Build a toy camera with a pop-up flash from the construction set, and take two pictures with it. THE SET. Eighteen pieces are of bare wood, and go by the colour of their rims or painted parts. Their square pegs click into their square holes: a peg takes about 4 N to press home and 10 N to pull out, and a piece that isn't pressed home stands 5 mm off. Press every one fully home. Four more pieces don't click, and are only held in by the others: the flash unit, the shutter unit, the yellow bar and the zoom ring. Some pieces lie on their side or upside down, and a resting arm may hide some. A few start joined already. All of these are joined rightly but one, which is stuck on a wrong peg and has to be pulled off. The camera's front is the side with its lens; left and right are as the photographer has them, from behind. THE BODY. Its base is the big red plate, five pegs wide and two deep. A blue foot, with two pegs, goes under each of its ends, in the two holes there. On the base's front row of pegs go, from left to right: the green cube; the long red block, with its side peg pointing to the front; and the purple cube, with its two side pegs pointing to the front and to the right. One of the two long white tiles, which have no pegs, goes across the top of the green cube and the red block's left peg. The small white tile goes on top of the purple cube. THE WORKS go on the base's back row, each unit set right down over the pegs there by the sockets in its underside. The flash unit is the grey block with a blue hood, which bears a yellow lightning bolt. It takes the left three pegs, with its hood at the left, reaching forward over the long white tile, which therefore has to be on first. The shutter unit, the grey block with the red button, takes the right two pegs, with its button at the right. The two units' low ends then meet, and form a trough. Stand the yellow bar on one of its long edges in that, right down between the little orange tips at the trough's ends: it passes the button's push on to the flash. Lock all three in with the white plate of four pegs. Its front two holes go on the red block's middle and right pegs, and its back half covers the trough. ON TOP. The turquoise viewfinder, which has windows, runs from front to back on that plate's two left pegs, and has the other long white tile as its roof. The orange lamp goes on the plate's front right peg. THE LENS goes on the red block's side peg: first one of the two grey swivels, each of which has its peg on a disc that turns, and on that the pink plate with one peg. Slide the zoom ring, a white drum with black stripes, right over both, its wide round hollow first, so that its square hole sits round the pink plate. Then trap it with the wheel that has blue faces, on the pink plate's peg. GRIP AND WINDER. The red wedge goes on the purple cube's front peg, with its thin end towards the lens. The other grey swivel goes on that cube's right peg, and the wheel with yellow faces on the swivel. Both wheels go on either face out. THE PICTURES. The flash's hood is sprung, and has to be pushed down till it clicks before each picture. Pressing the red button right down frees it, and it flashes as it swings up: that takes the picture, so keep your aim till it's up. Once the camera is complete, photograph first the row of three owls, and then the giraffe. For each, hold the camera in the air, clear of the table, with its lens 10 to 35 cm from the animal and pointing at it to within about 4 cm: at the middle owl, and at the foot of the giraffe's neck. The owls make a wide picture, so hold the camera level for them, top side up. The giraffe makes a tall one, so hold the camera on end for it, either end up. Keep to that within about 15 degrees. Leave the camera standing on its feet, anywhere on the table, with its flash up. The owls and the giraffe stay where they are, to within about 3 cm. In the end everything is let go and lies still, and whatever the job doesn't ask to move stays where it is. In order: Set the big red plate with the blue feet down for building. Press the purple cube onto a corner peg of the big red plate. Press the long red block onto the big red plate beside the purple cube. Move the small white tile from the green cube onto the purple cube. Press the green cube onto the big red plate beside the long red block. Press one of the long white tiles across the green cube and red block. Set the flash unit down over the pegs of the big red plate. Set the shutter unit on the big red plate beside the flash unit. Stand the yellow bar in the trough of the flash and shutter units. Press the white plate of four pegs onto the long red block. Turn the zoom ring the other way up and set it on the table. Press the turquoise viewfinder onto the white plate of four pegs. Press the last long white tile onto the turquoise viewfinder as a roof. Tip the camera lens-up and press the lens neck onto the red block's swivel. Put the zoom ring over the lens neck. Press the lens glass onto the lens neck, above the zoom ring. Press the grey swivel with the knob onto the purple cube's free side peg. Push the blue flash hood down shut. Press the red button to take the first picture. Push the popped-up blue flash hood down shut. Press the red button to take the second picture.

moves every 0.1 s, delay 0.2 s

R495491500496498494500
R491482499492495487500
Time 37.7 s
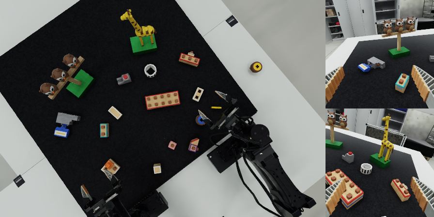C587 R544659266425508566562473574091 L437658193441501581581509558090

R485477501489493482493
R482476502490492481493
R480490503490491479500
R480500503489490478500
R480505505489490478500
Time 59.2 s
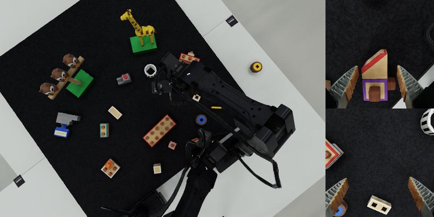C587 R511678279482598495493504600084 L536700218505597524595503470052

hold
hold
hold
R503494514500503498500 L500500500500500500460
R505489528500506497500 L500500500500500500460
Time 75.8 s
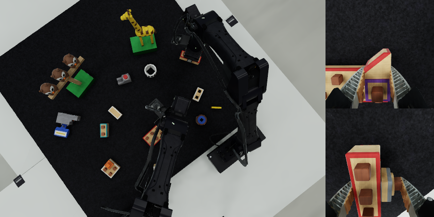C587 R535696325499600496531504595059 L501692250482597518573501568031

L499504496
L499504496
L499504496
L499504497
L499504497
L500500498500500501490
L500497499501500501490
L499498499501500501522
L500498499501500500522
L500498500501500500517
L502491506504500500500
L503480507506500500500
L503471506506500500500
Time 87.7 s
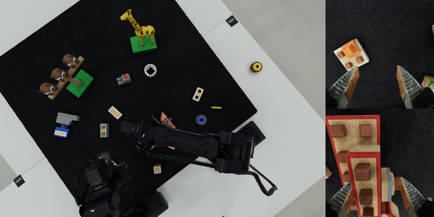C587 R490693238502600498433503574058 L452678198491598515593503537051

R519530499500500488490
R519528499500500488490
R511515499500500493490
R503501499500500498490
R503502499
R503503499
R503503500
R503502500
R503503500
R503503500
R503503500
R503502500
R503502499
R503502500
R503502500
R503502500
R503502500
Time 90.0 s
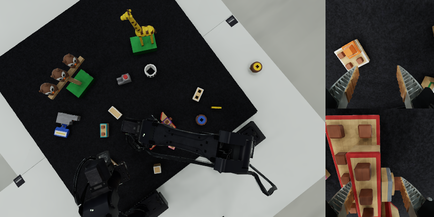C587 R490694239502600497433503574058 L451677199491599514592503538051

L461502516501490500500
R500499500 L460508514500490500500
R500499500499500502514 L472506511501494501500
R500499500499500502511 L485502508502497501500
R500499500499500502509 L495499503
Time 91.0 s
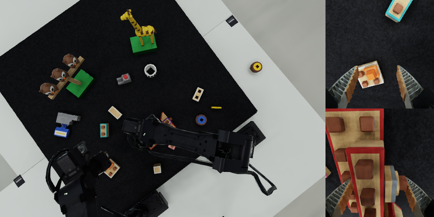C587 R492695239504600497433505574069 L434678207489599512585503553051

R494485500500500504500
R494476500500500504500
R497469499
R498463499
R498463486500492500500
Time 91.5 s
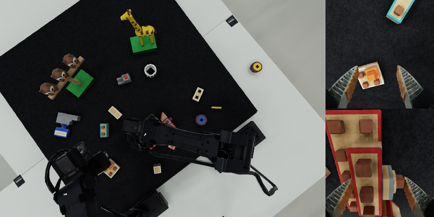C587 R491693239502600498432503574069 L434678207489599513584503554051

R498466473500485499500
R501476476499486498500
R503483470500483497483
R504486469500481497483
R502487464500477498491
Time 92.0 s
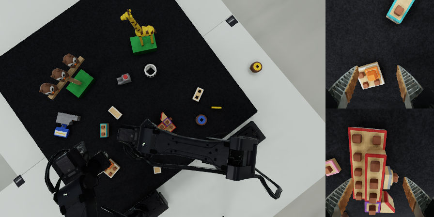C587 R488684233499600498425501566065 L434678207489598513585503553051

R501489458500475499500
R502492459500474499500
R503494461501475499500
R505496462501475499500
R506498461501474498500
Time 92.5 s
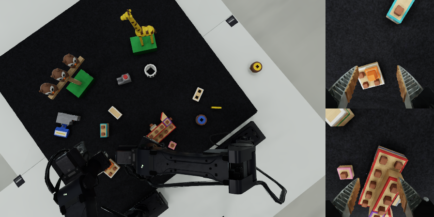C587 R488682218501600498409502542052 L434678207489598513585503553051

R507502462501474498500
R508504464501475498500
R506505476501482498500
R506509481502485498500
R507512484502487497500
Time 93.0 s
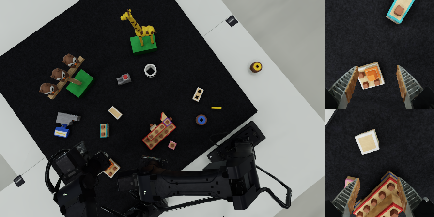C587 R489682202501600498401501511052 L434678207489598513585503553051

R508514483502487497500
R508514483502488497500
R506513490502492497500
R505514494502494497500
R504515497502495496500
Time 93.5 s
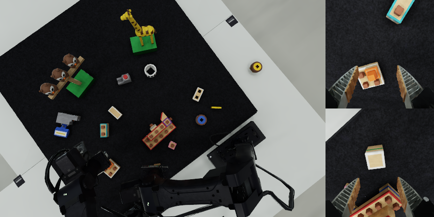C587 R491683195500600498400500495052 L434678207489598513585503553051

R505517496502496496500
R506517495502496496500
R507518495502496496500
R506517495502496496500
R505514496502497496500
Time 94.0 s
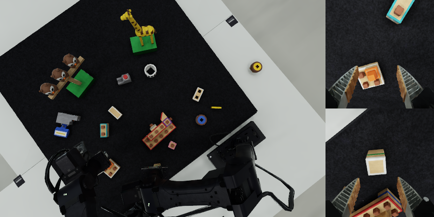C587 R491686193500600498400500491052 L434678207489598513585503553051

R505512497502497496500
R505510498502498496500
R505509499502498496500
R506509499503498496500
R506509499503499496500
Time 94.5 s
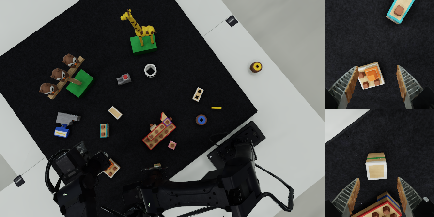C587 R491688192500600498401500489052 L434678207489598513585503553051

R505508500502499496500
R504504501
R503501502
R502498502
R501498501
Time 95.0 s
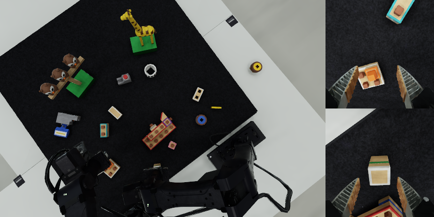C587 R492690192504600500401503488052 L434678207489598513585503553051

hold
R499498501
R498498500
R498498500
R498499500
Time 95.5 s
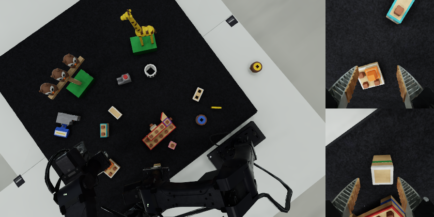C587 R493690192505600500401505488052 L434678207489598513585503553051

R497498500
R498499500
R498499500
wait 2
R498505499
R497508499500499501500
R496511498
R496514499
R498514499
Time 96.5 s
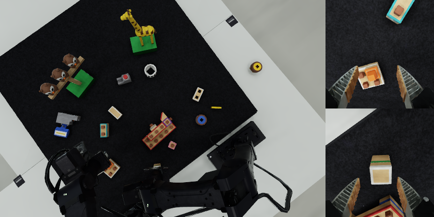C587 R492690192504600500401504487052 L434678207489598513585503553051

R499514500
R501515500
R502516501
R503514501
R503511501
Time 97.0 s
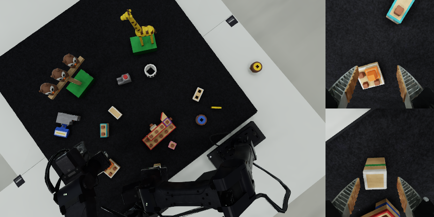C587 R490693191502600499401502487052 L434678207489598513585503553051

R503509501
R504509501
R504508501
R504508501
R503507501
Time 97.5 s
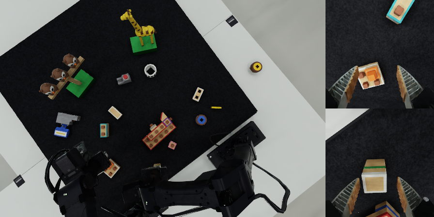C587 R490694191502600499401502487052 L434678207489598513585503553051

R502505501
R500502500
hold
hold
hold
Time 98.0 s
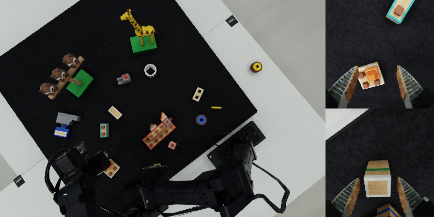C587 R491696192504600500401504487052 L434678207489598513585503553051

R500499500500499501460
R500499500500499501460
R500499500500499501478
R500499499500500500480
R500499499500500500480
R500499499500500500480
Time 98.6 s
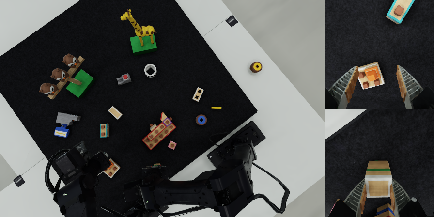C587 R491696192503600500401503487031 L434678207489598513585503553051

R500500499
R500499499
R501490500
R501480500
R501474504498508500490
R501470508496516500490
R501469512494523501490
R501468513492527501490
R502470513491529501490
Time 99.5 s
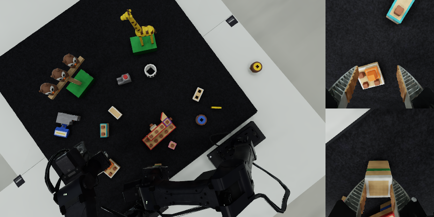C587 R492694193505600500400505492031 L434678207489598513585503553051

R505474511491529499490
R507478510491529498490
R508480510491530497490
R509481510491530497490
R508479510491530497490
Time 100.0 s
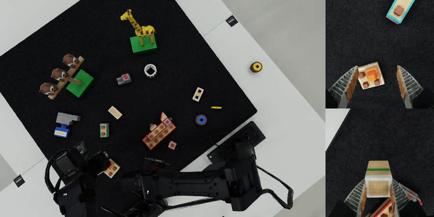C587 R492687199503600491403505525031 L434678207489598513585503553051

R507479509491530498490
R507479509490530498490
R507481508490530497490
R506481508490529497490
R506481508490529497490
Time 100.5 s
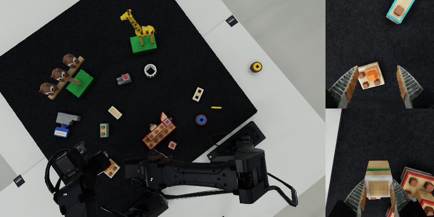C587 R495683206501598481420512558031 L434678207489598513585503553051

R507481507490529497490
R507480507489529497490
R506480507489529497490
R506481507489529497490
R506482507489529496490
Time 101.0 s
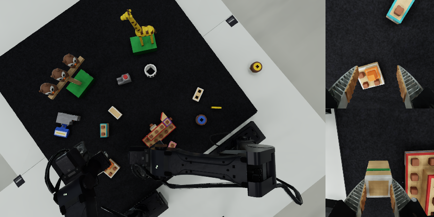C587 R497680210499596473442521579031 L434678207489598513585503553051

R505481506489529496490
R504481506488529497490
R505481505488529496490
R505481506488528497490
R504481506488528497490
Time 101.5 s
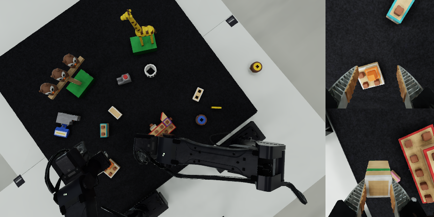C587 R501677215494594465473532591031 L434678207489598513585503553051

R504481506488528497490
R503481506488528497490
R502481505487528497490
R501481505487527497490
R501482506487527497490
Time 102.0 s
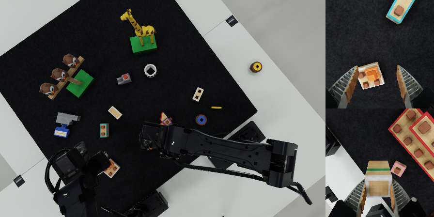C587 R504674219488590458507543590031 L434678207489598513585503553051

R501482506487527497490
R502482506487527497490
R502481505486527497490
R502481505486526497490
R502481506486526497490
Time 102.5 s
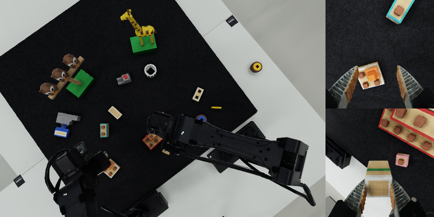C587 R507671222481585452539552576031 L434678207489598513585503553051

R501481506485526497490
R501481506485526497490
R502481505485525497490
R501482504486523497490 L508490508500506501500
R501483504486521498490 L516480516500511502500
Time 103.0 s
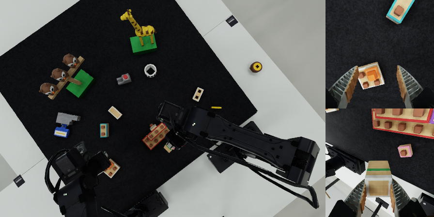C587 R510668225472580447564557551031 L434678207489598513585503553051

R500484504488518499490 L520474521500515502500
R501484504488518498490 L527475521499518502500
R501484504488518498490 L530479517497519501500
R500484503489516499490 L528486512495517501500
R501485504488517499490 L530488512495518501500
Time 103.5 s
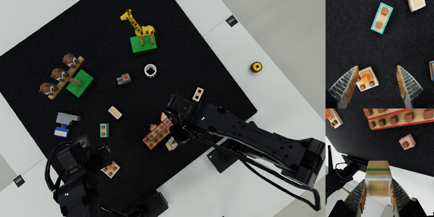C587 R513665227464575444578557526030 L439668215488597520591503541051

R501484504487518499490 L532490512495519502500
R501485504489516500490 L528494509494517502500
R501484504488516500490 L529494509495517502500
R501484504487517499490 L531493510495518503500
R501485504488515499490 L528495509495516503500
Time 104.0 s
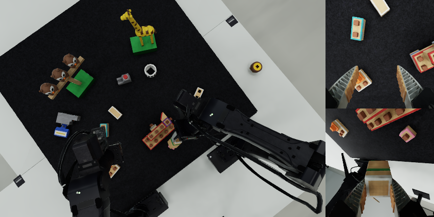C587 R515663228457570443584554502030 L451660222491597523598505519051

R501485504487515499490 L531494509496518503500
R501484504487516499490 L532494507496518503500
R502486503488514500490 L529496506496516503500
R502485503487515500490 L533496505496518503500
R502484504486516499490 L534496505496518504500
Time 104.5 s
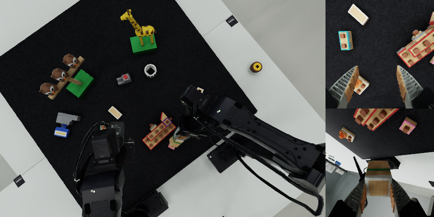C587 R517661230450565443586547479030 L463654227494597525600507498051

R501485504488514500490 L531497504496517504500
R501484503487514500490 L533496503497517504500
R502484503485515500490 L534496501497518504500
R502486503487514500490 L530498500497516504500
R502485504486514500490 L533497499497518504500
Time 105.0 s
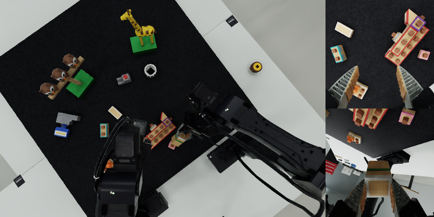C587 R518659231443560444582538458030 L477649230497596527597510476051

R502484504485515499490 L535497498497519505500
R502485504486513500490 L532499499497517504500
R503485503485513500490 L534499497498518504500
R503485503485513500490 L533500495498517505500
R503486502486512500490 L531501495498516505500
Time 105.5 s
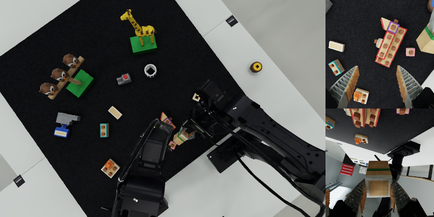C587 R520656232436554445575526439031 L491644230501596529588513455051

R501487501490508501490 L530502496498515504500
R499488500494505503490 L524505497498513504500
R498490500496503503490 L522506497498512504500
R499491500498502504490 L519507497498511504500
R499491500499502504490 L514507499498508504500
